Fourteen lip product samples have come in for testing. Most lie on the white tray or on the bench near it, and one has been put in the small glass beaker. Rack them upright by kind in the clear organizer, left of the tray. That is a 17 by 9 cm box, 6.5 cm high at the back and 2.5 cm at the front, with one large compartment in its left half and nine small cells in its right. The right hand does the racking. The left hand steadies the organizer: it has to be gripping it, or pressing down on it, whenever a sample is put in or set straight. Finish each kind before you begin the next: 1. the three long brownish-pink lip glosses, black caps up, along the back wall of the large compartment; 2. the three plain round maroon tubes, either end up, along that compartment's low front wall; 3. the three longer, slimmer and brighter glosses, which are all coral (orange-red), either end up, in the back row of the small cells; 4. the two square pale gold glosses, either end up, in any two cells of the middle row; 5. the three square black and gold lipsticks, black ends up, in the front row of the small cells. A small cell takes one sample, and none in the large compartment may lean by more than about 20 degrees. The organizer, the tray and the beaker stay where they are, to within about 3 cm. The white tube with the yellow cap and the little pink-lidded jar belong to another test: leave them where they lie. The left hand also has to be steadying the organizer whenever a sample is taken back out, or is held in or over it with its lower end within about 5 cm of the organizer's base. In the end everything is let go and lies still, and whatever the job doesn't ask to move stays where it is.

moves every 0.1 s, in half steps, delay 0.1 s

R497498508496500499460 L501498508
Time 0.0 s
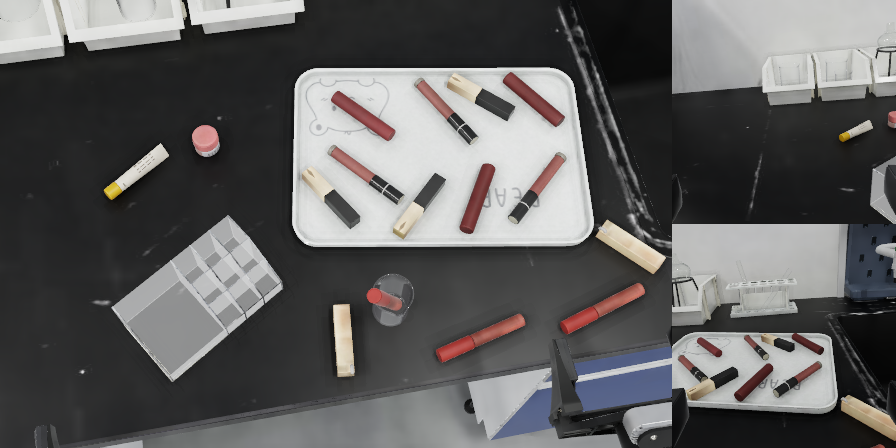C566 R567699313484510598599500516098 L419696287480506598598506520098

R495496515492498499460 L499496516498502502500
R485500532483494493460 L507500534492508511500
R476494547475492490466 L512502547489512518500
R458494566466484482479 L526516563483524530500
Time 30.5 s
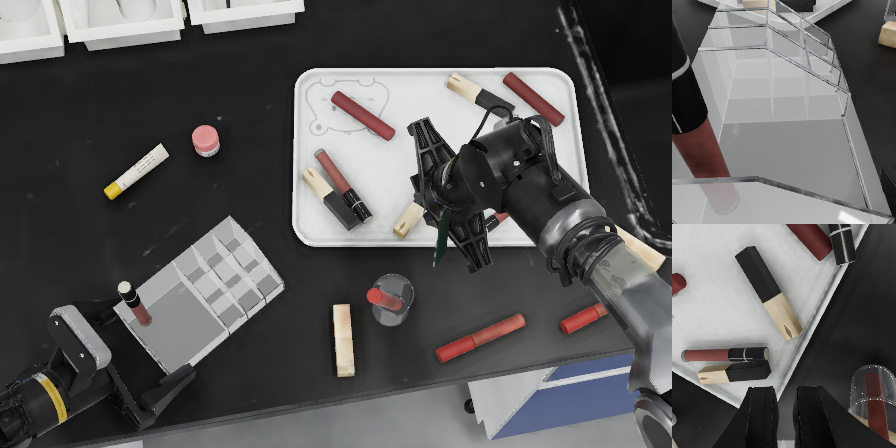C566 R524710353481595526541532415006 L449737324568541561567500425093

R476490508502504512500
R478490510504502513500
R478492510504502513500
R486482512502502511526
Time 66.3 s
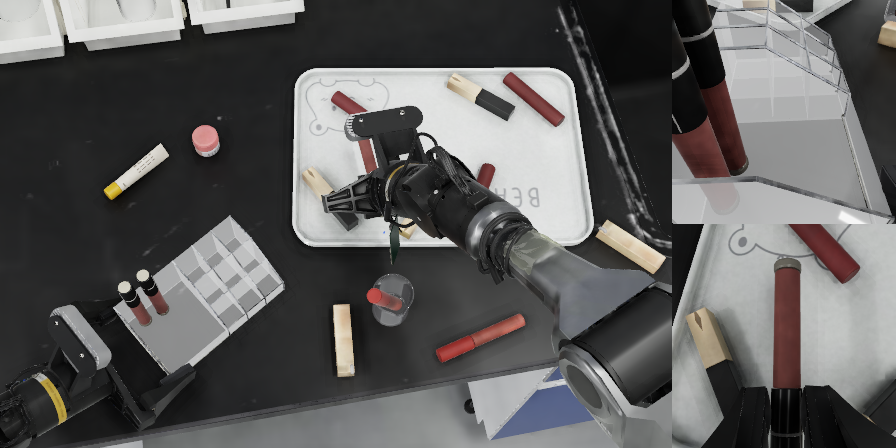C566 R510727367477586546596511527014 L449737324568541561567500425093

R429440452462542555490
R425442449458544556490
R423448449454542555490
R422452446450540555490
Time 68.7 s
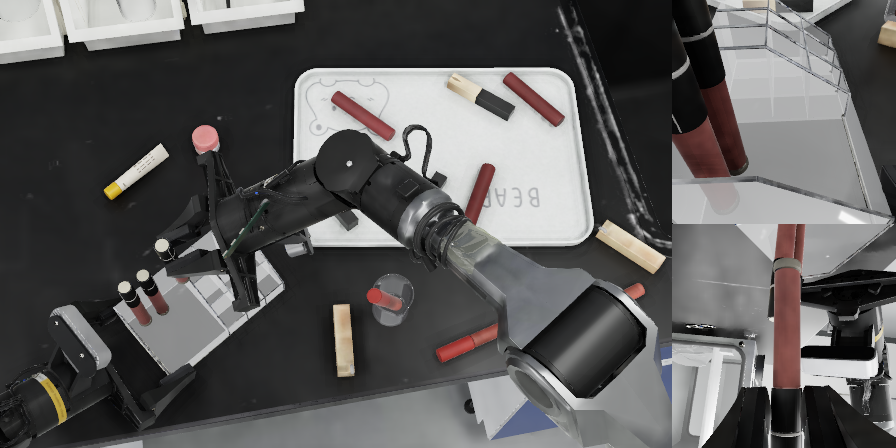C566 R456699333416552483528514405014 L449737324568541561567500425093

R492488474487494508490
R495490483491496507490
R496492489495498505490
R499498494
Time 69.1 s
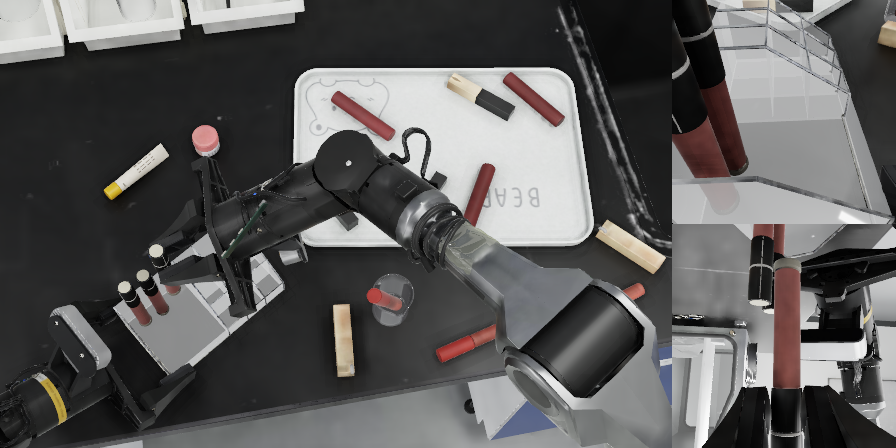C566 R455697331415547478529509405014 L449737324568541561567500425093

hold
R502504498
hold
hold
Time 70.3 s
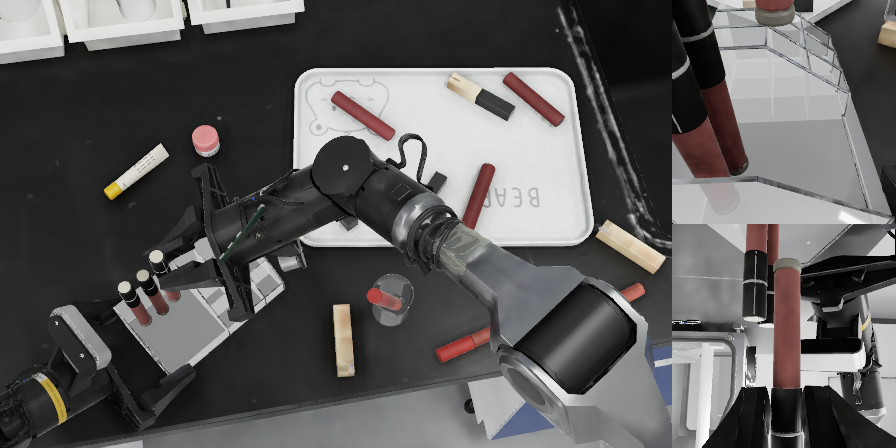C566 R455702331415548478529507405014 L449737324568541561567500425093

R492564525501506496490
R491566531
R492568535
R490558537
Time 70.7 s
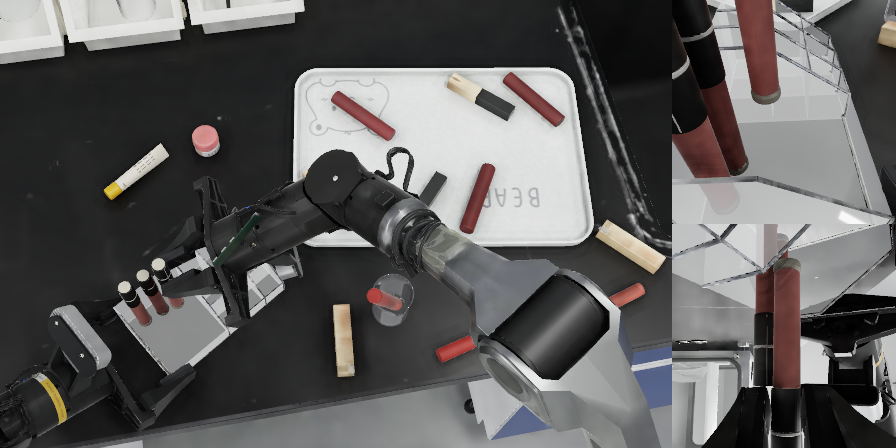C566 R453713333416550478528504404013 L449737324568541561567500425093

R485542540504502501504
R488524535506502503490
R494516525506502503495
R499506518504502503495
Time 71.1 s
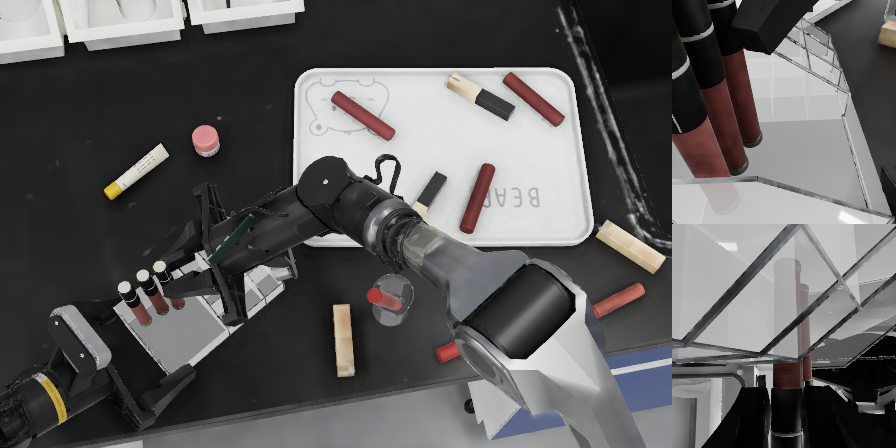C566 R451722336416550478528504404013 L449737324568541561567500425093

R499498516504502503495
R502498514
R502498514
R502498512
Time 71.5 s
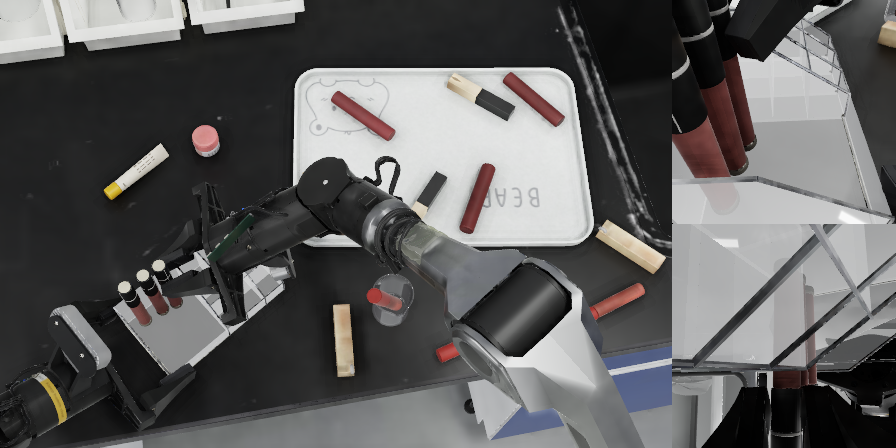C566 R451722336416549478527504404013 L449737324568541561567500425093

R502498512
R502498511
R503498509
R501498504
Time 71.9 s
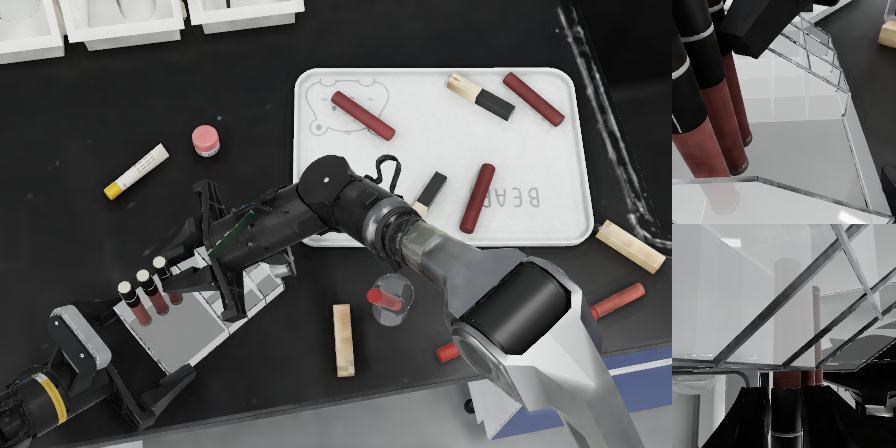C566 R451722338415549479527505404014 L449737324568541561567500425093

hold
hold
hold
R500498500500500498514
R500498500500500498510
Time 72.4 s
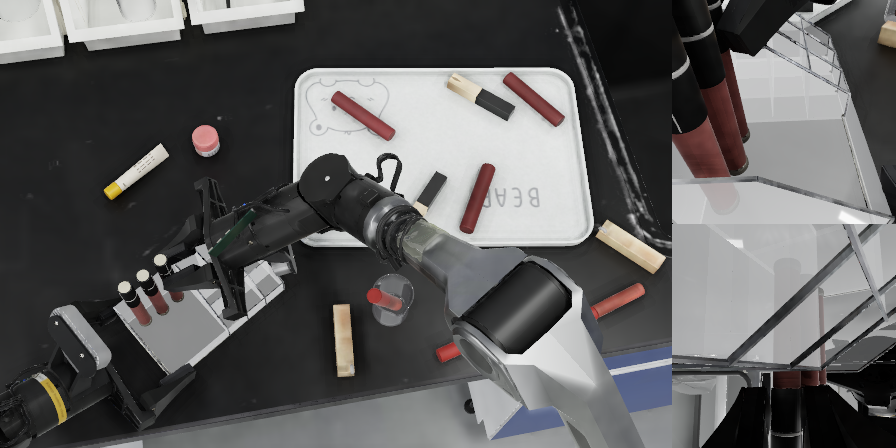C566 R451722338416549479527505404015 L449737324568541561567500425093

R500498498500502500505
hold
hold
R501496496
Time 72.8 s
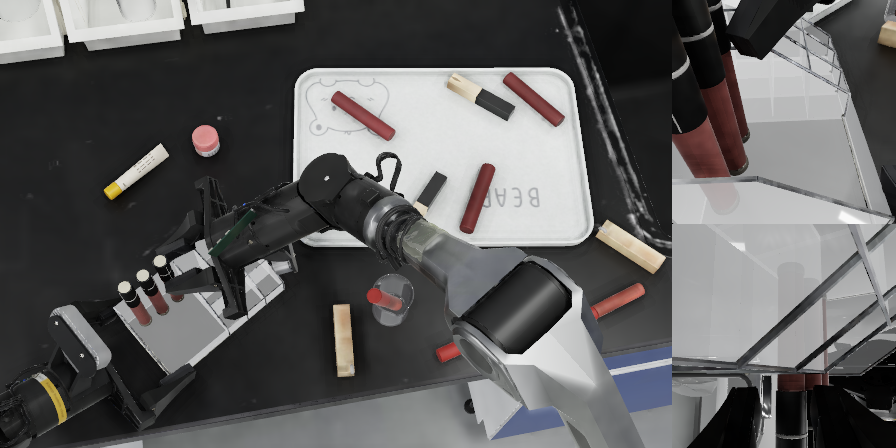C566 R451723339416550480526506404023 L449737324568541561567500425093

R509484497
R516470501498498502500
R524456504
R531448507
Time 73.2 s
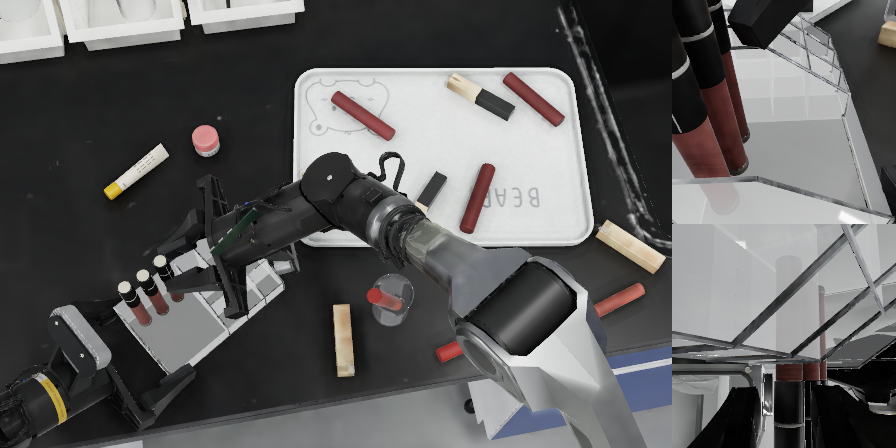C566 R452721339415550481525506403023 L449737324568541561567500425093

R539452509503498496500
R545458508505498493500
R566470517519498481500
R587482525534500469500
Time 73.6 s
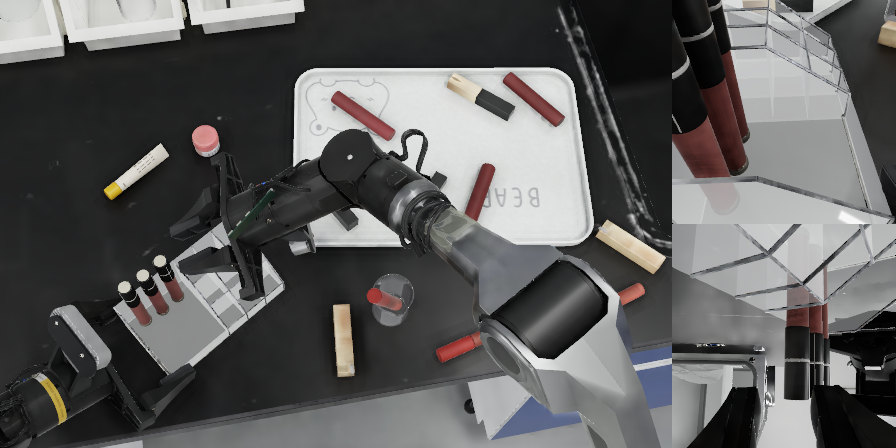C566 R458712341416552482526509404023 L449737324568541561567500425093

R611496537548500457512
R626506548559500449512
R632516559564500444506
R635522563567498440500
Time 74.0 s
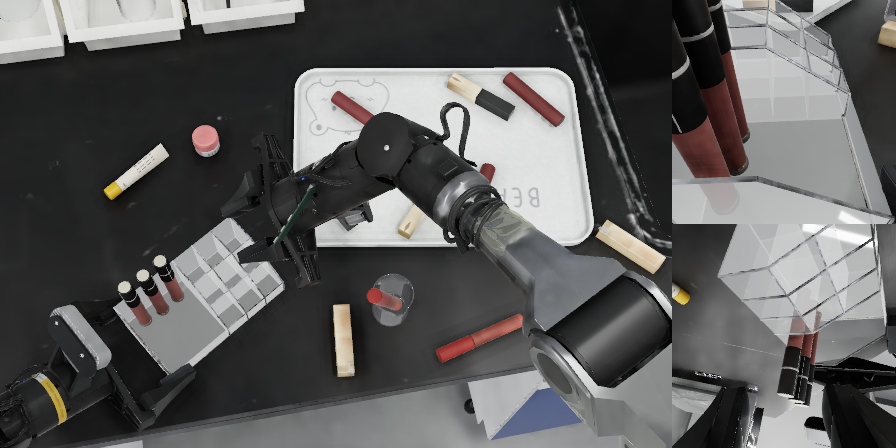C566 R475708344430571494534526410034 L449737324568541561567500425093

R635526565565496438500
R637530568566494436500
R637534568564490434500
R636534570564484432500
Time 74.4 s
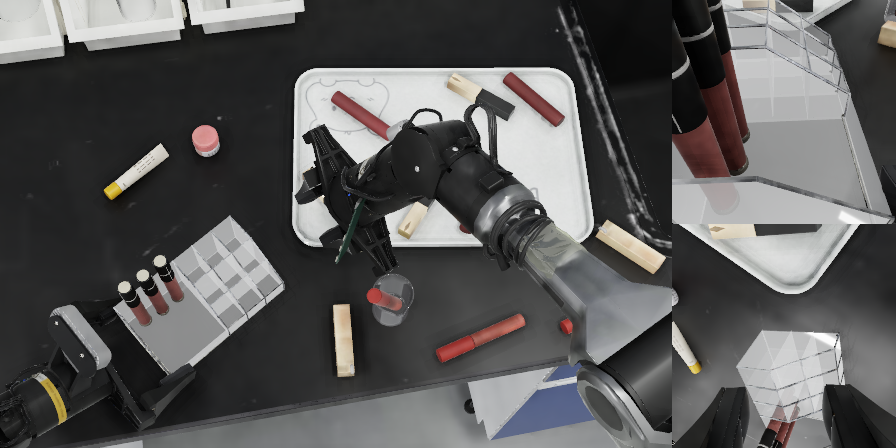C566 R496710350455588516551540423035 L449737324568541561567500425093

R636538570561478429500
R634540569557474428500
R635548567551468425500
R633554567545464422500
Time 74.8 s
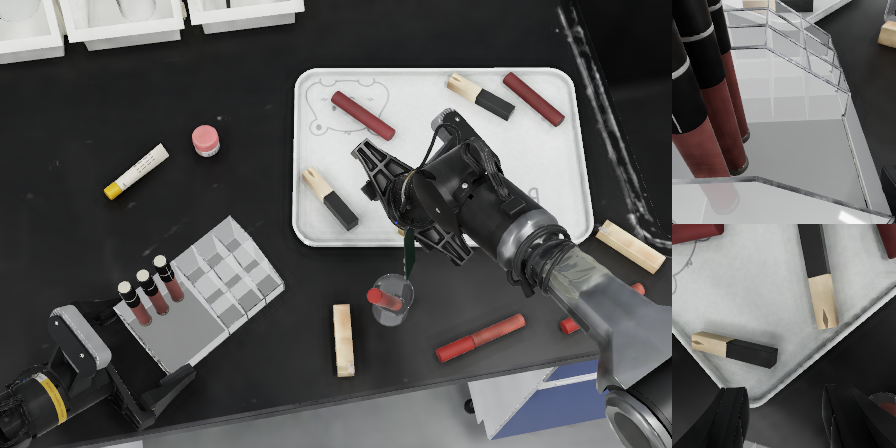C566 R517716355485592535573534441035 L449737324568541561567500425093

R618560560536462429500
R603564554529462436500
R568560544518468454500
R541560535512474467500
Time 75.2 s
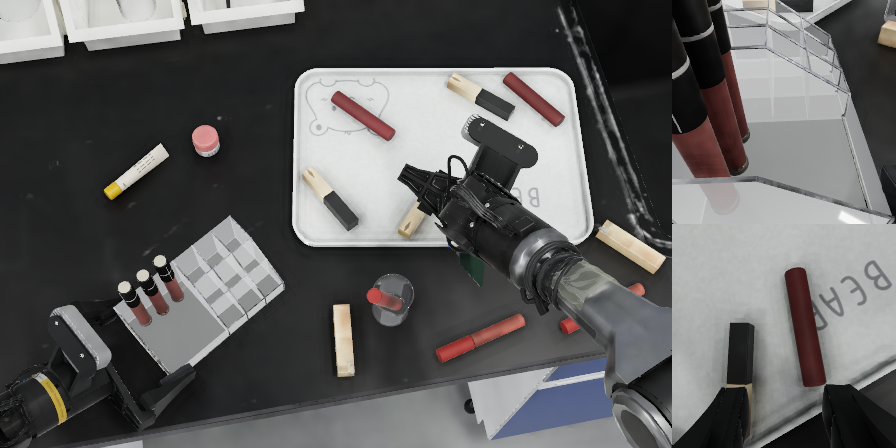C566 R537724360510587548589514456035 L449737324568541561567500425093

R516544527507480481500
R506530523506482487500
R501522520504484488500
R501520518504486488500
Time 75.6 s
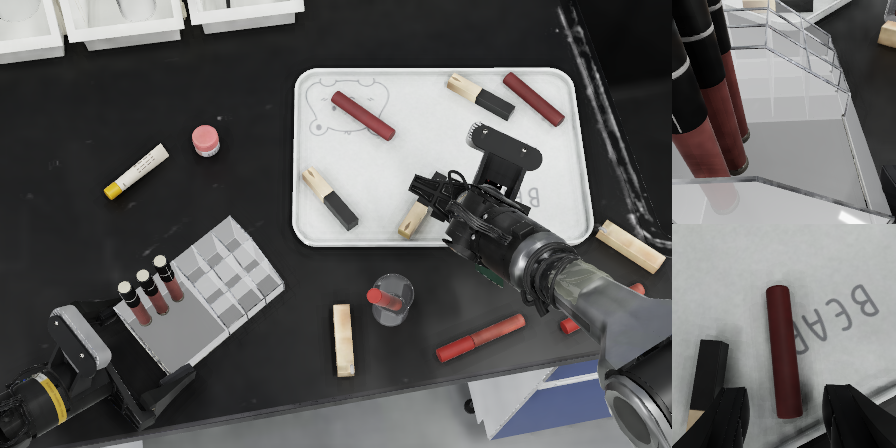C566 R540728362513585550591509460035 L449737324568541561567500425093

R501520518504486488500
R501520518504486488500
R502514514504488490500
R502508511503492492500
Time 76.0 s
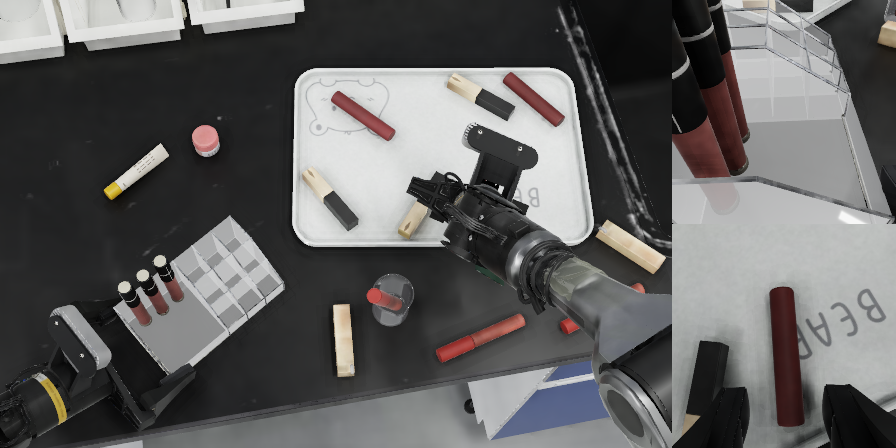C566 R540730363514585551593507464035 L449737324568541561567500425093

R503502507503494496500
R501500504
hold
hold
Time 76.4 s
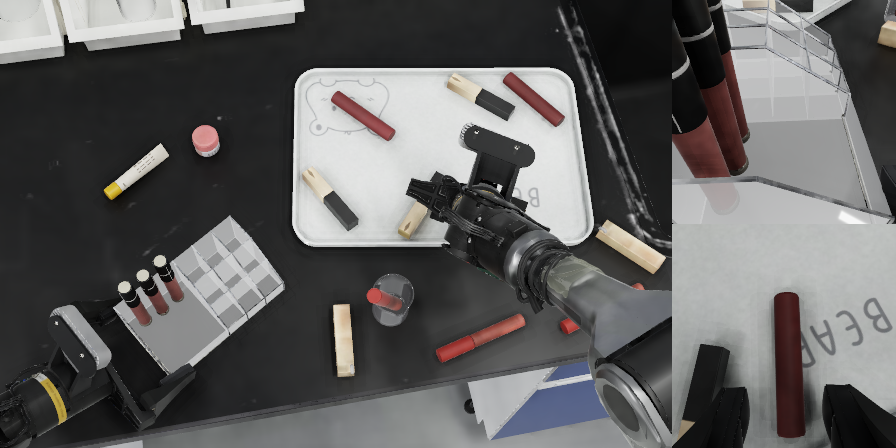C566 R541731364513584553594506467035 L449737324568541561567500425093

hold
R500514498496502497500
R500528498493502495500
R500542498489500494500
R498548500489500492500
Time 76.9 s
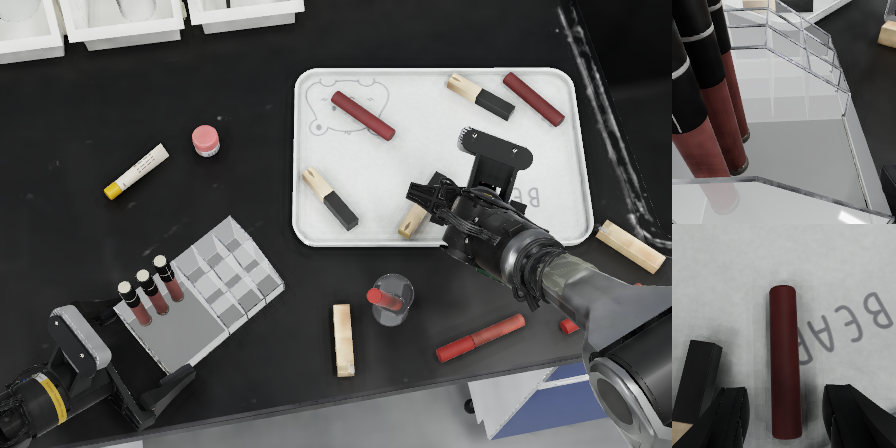C566 R541734363515585550594503466035 L449737324568541561567500425093

R498542500491502494500
R498536498490502496500
R496518499
R498512498
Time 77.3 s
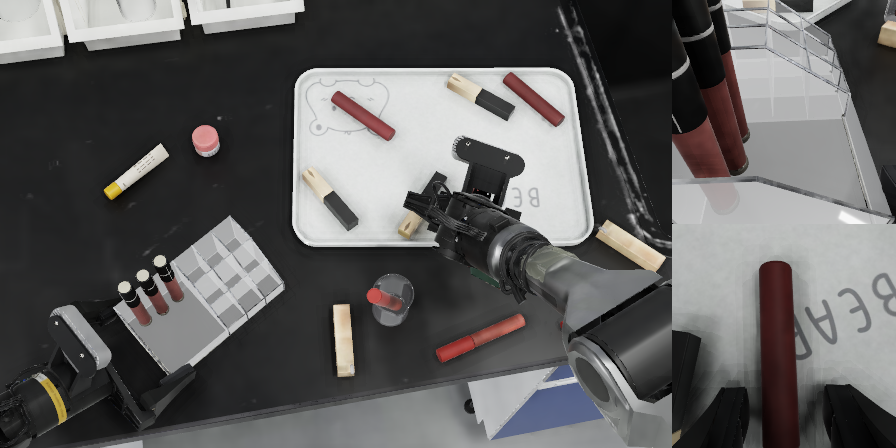C566 R541740364517587547594500466034 L449737324568541561567500425093

R499512494
R501514492
R501514492496502497475
R501514492496502497475
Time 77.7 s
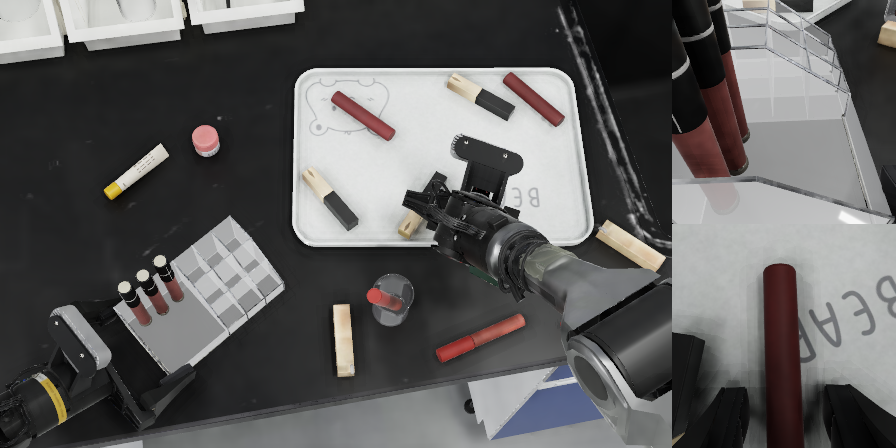C566 R541740364517587547594500466029 L449737324568541561567500425093

R504512490494502497487
R506512491495502495493
R506512491495502495493
R506510491496502497493
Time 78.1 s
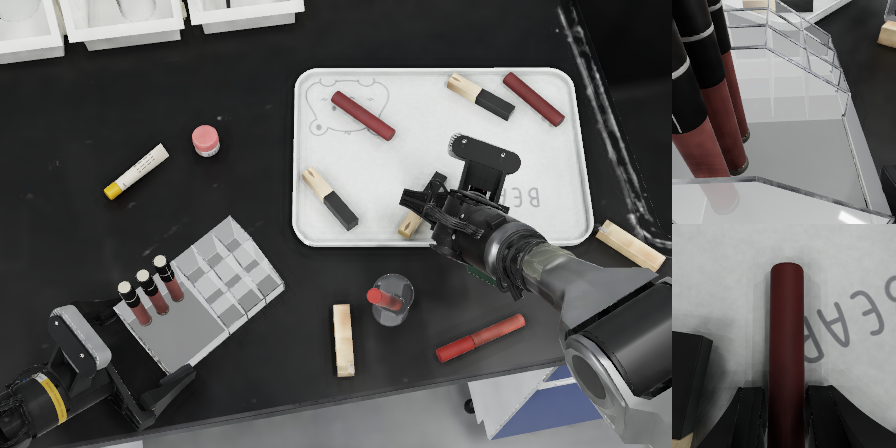C566 R540740364516587547594500466017 L449737324568541561567500425093

R505490495502500500490
R503472496506500501490
R503474496
R502476498
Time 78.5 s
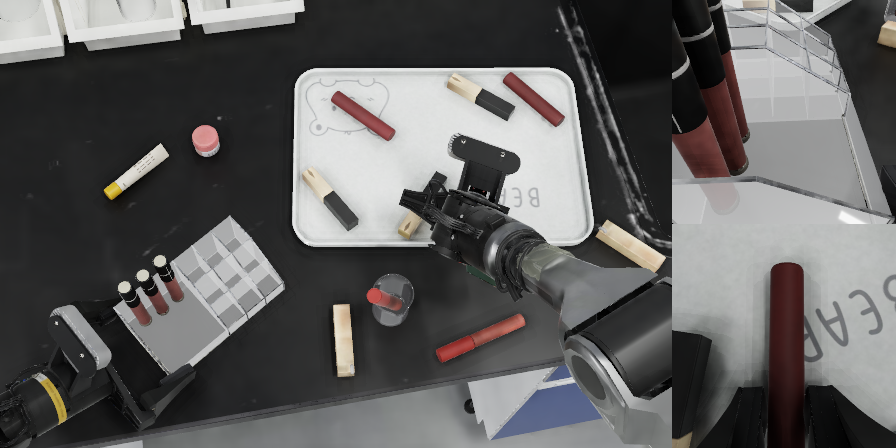C566 R540740364517587547594500466017 L449737324568541561567500425093

R502476500
R500476502
R502476502
R502476502
R499478504
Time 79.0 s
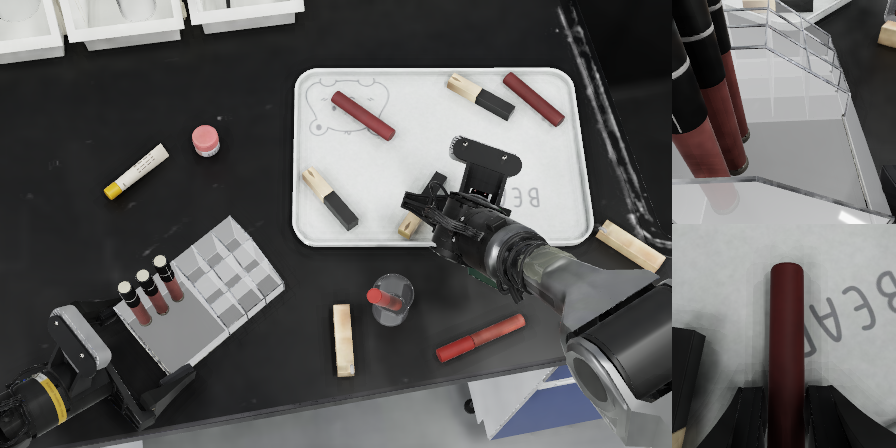C566 R541740363518587546594499466017 L449737324568541561567500425093

R495480507506498503490
R492484509506498503490
R495490507
R495494505
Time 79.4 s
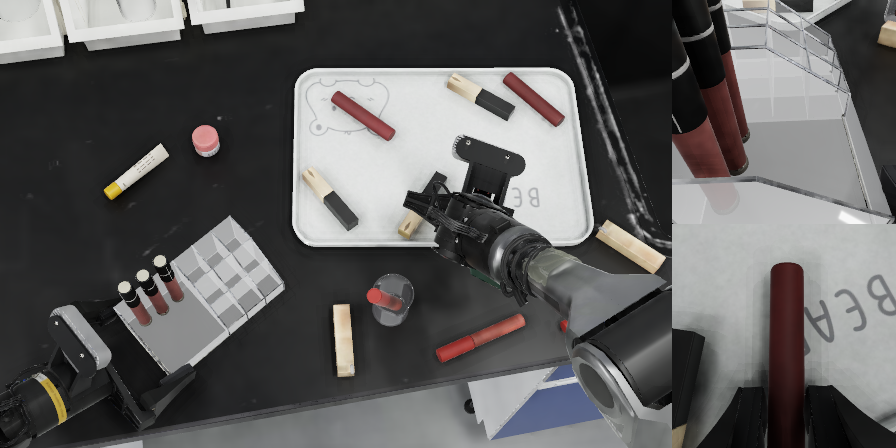C566 R541738363518586547594500466017 L449737324568541561567500425093

R495496505
R495496505
R495498503
R495498503
R497498504
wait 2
R494486499500500502490
R490472496499502504490
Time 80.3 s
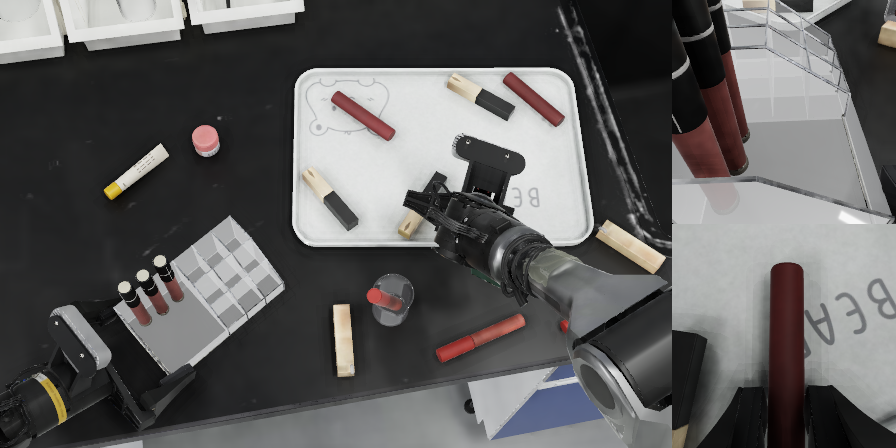C566 R541738363517586548594500466017 L449737324568541561567500425093

R475456490500504512490
R463448482499508520490
R438438469496512534490
R417428462495516544490
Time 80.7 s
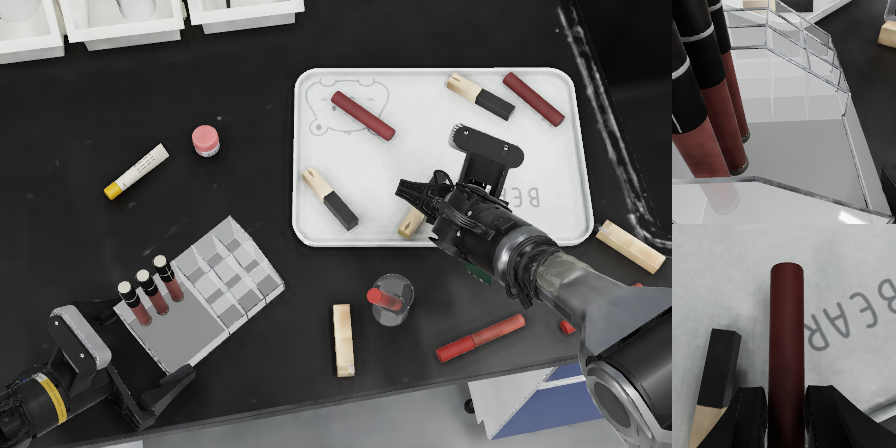C566 R536730362511586549593508464017 L449737324568541561567500425093

R391422451486518557490
R373420444481518566490
R363424436472518572490
R355430433465518575490
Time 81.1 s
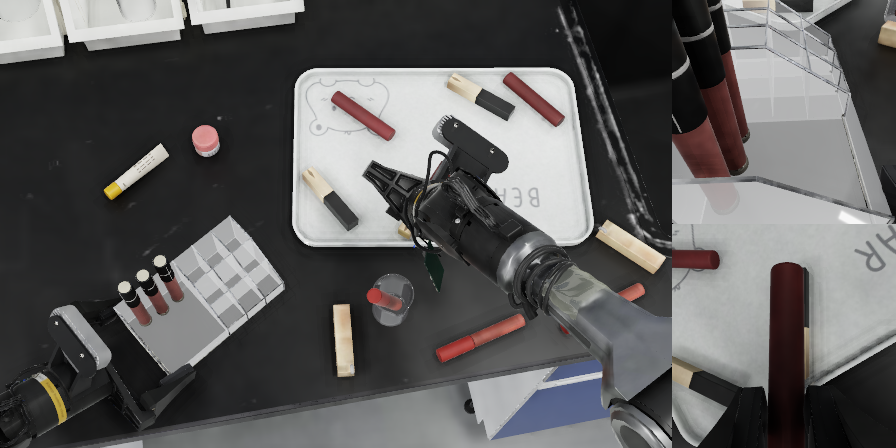C566 R520717355490590543582532452017 L449737324568541561567500425093

R353440431457516576490
R350444430451514575490
R350452428445510572490
R350460428440508569490
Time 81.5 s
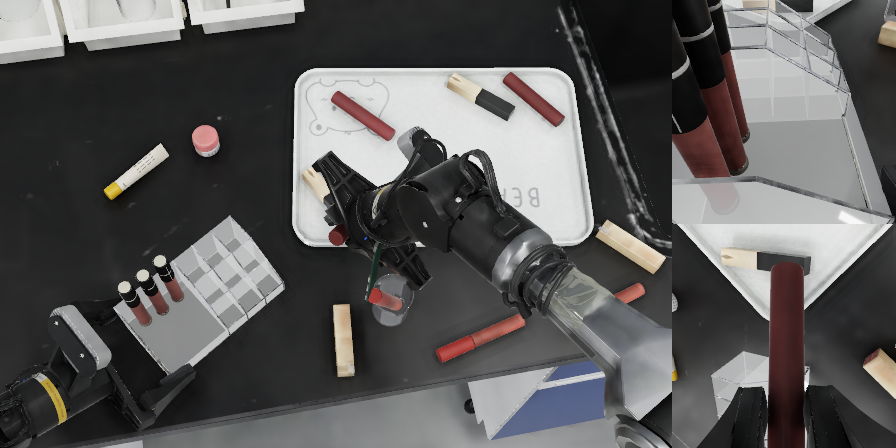C566 R498707344460588525561546436017 L449737324568541561567500425093

R352474428433506564490
R352480426427506561490
R356486427424504556490
R358488425422502554490
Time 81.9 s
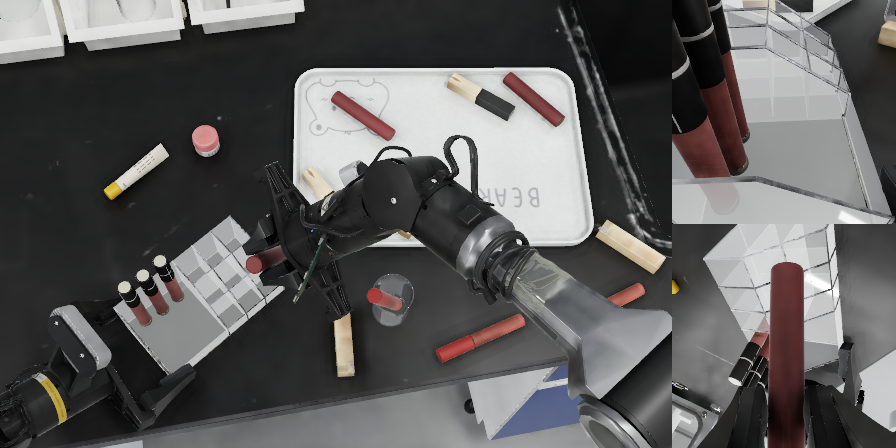C566 R476704332435576499545537419017 L449737324568541561567500425093

R373496434429502549490
R390498441434502544490
R418500456450502534490
R442498470463502528490
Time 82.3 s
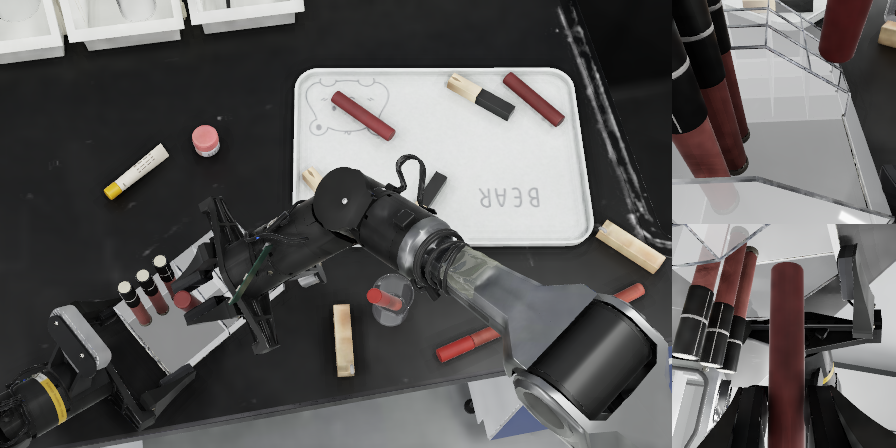C566 R459709323422559478538516409017 L449737324568541561567500425093

R465486482476502522490
R475474490483502519490
R483468491485502516490
R485468491486502514490
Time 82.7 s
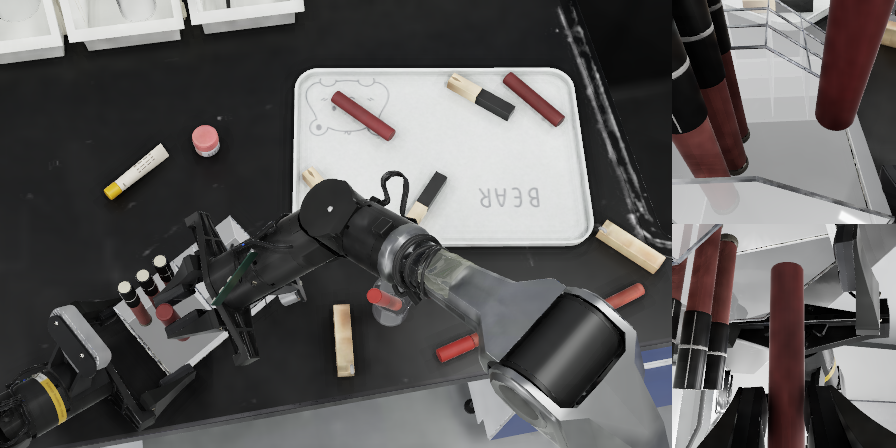C566 R455712322420554474537511408017 L449737324568541561567500425093

R485468491486502514490
R485468491486502514490
R487470492486502514490
R489476494490502511490
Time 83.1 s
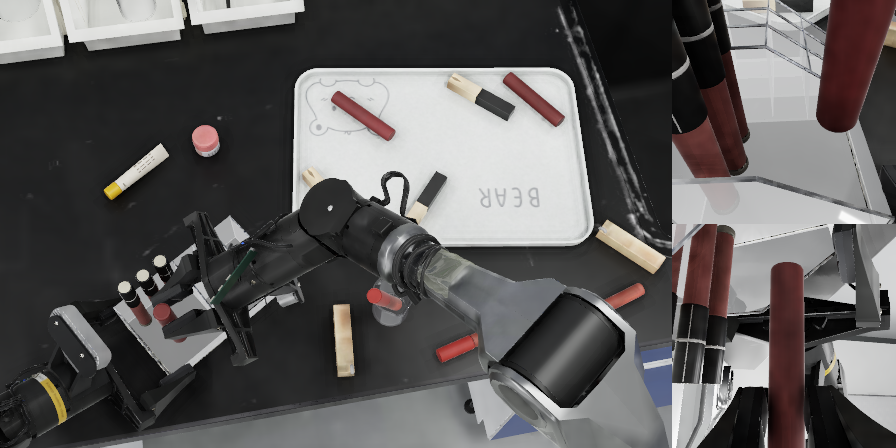C566 R454711321419552473537509407017 L449737324568541561567500425093

R492484497493500507490
R496490499
R498496500
hold
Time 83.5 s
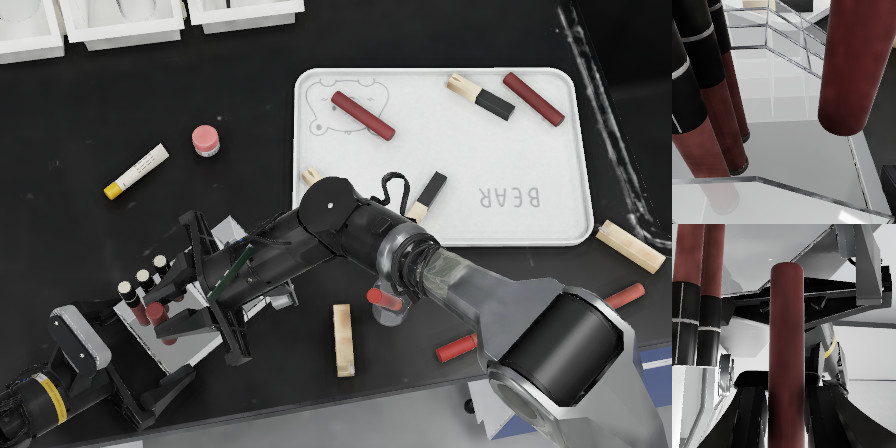C566 R453708320417548471536507407017 L449737324568541561567500425093

hold
hold
R497514504500502498490
R495530507499502494490
R494546499
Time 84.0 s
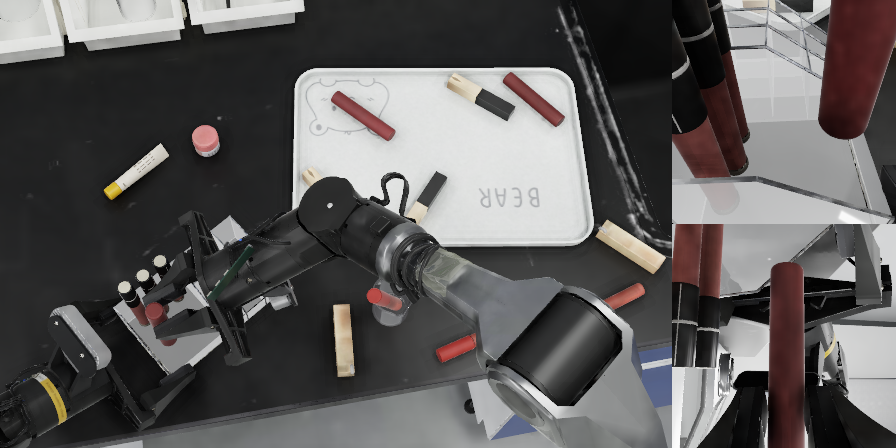C566 R452709320417548471536506407017 L449737324568541561567500425093

R493558491
R495560481
R498560475
R499552482
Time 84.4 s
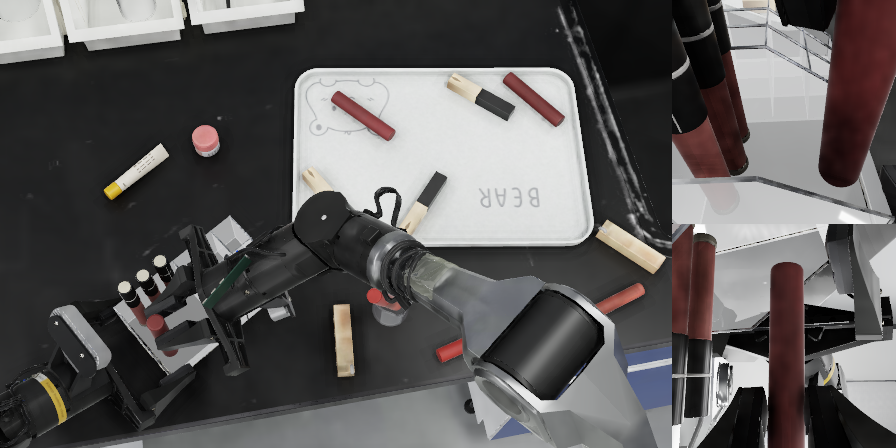C566 R452716319417548471536505407017 L449737324568541561567500425093

R500544488
R501528494
R503518494
R503512492
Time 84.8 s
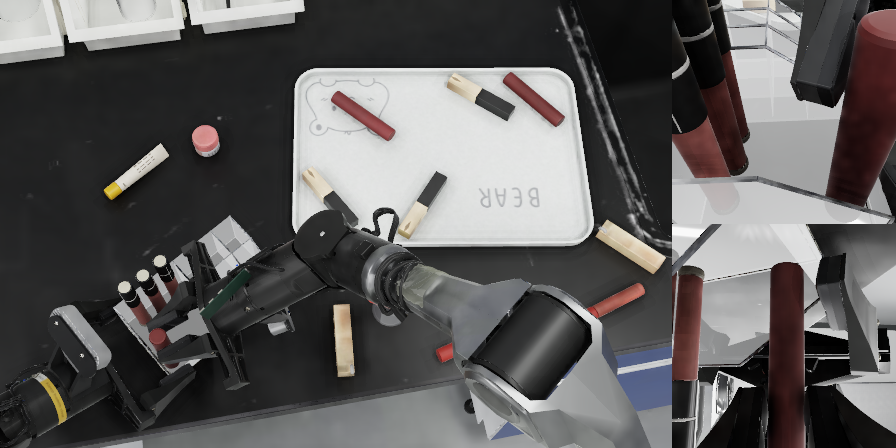C566 R451721318417548472535506407017 L449737324568541561567500425093

R503512492
R505512493
R505510493
R503508494
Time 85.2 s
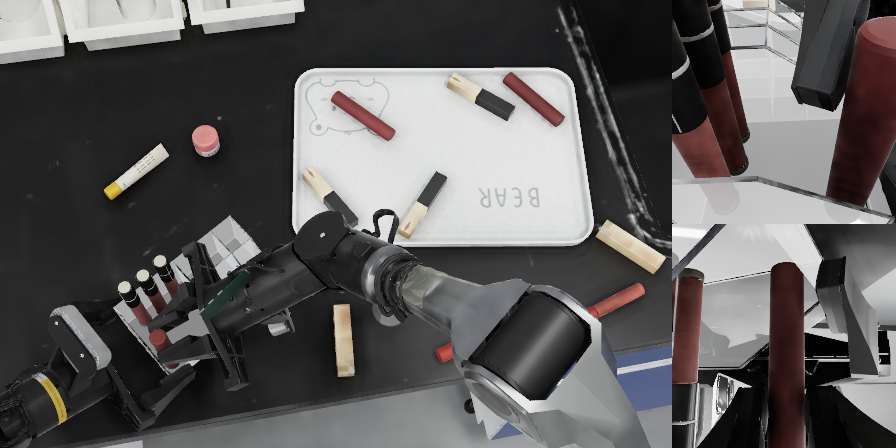C566 R451722317417549472535506407017 L449737324568541561567500425093

R503504496
hold
hold
hold
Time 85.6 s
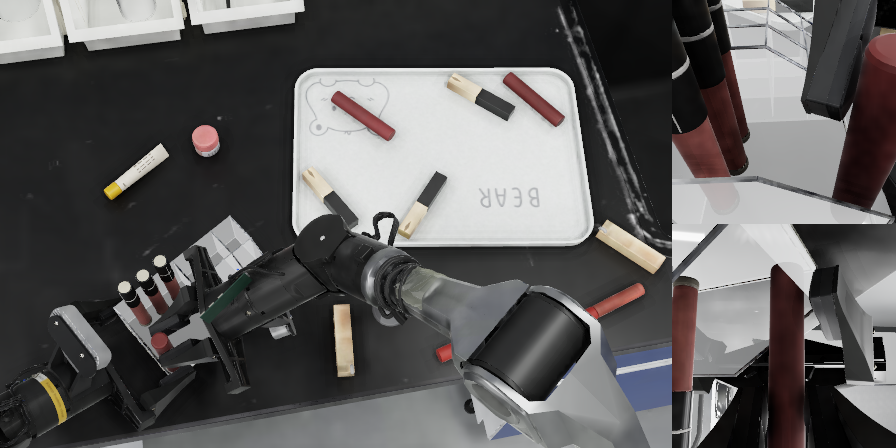C566 R452723317418549472535505407017 L449737324568541561567500425093

hold
hold
R500498500500498500514
R500498500500498500512
R500498500500500500508
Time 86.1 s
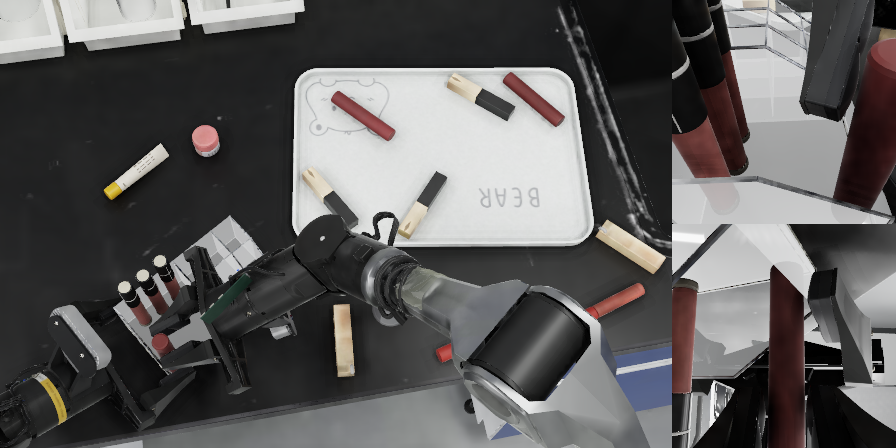C566 R452723317418550471536505407024 L449737324568541561567500425093

hold
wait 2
R508484503
R515472507
R524458512
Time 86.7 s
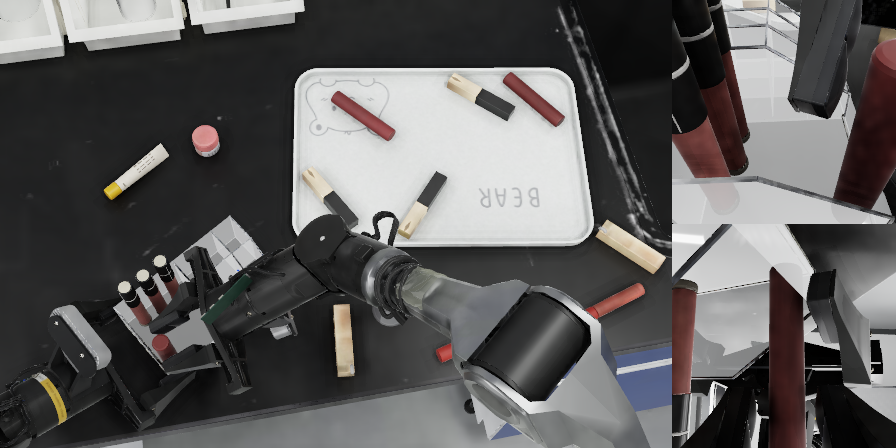C566 R452723317418550472536506407028 L449737324568541561567500425093

R530450515502500500500
R533456522518496503500
R534464526532490503500
R538470539552484505500
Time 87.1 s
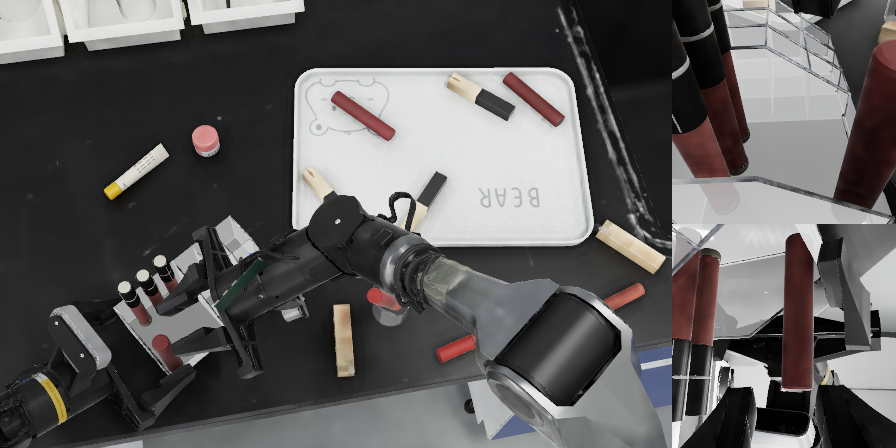C566 R456715320418550474536511408028 L449737324568541561567500425093

R543474548564478505500
R545476558577476503507
R546478565581474501507
R547478571585474500500
